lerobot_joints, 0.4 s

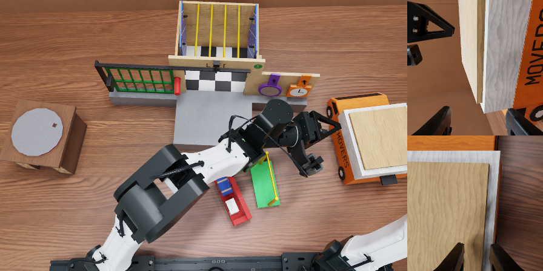R joints -46 110 98 -79 -21 -54, 292 -470 154, 24 25 -94, 16 -96 -21, 22. L joints -52 124 75 33 29 100, 299 -261 143, 14 -96 -24, -2 24 -97, 41. Camera 32 31 893, 33 0 -94, -2 -100 0
{"right_j1.pos": -46.1, "right_j2.pos": 109.7, "right_j3.pos": 97.8, "right_j4.pos": -79.1, "right_j5.pos": -21.2, "right_j6.pos": -54.3, "right_grip.pos": 24, "left_j1.pos": -52.3, "left_j2.pos": 124.2, "left_j3.pos": 74.7, "left_j4.pos": 33.5, "left_j5.pos": 28.8, "left_j6.pos": 99.7, "left_grip.pos": 44}

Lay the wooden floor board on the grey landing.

{"right_j1.pos": -46.0, "right_j2.pos": 109.7, "right_j3.pos": 95.8, "right_j4.pos": -77.7, "right_j5.pos": -21.3, "right_j6.pos": -54.3, "right_grip.pos": 24, "left_j1.pos": -52.3, "left_j2.pos": 124.2, "left_j3.pos": 74.0, "left_j4.pos": 32.9, "left_j5.pos": 29.2, "left_j6.pos": 99.7, "left_grip.pos": 44}
